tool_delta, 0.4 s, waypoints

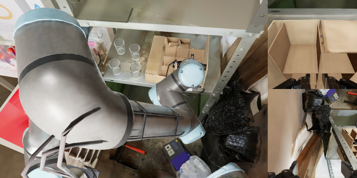R 422 326 224, 10 87 49, -98 0 20, 87. L 181 683 501, 18 72 67, -97 3 23, 28. Camera 751, -9 87 49, 99 11 0

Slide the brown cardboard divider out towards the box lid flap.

L494501472500491500501
